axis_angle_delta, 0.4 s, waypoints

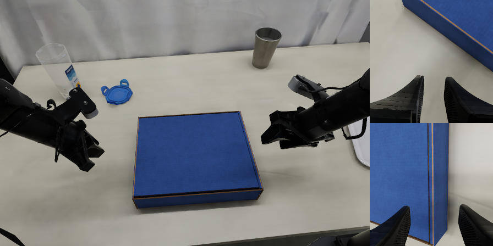R 223 -181 125, 19 49 -85, -1 -87 -50, 49. L 250 221 111, 22 -33 -92, -83 -55 0, 21. Camera -49 37 548, 63 -4 -78, -9 -100 -2

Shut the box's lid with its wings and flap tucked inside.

right position: -0.4 -2.1 0.9; rotation: -0.74 -0.42 0.53 0.2; gripper: 5.0
left position: 0.0 1.8 1.6; rotation: 0.87 -0.49 -0.04 0.6; gripper: 3.0
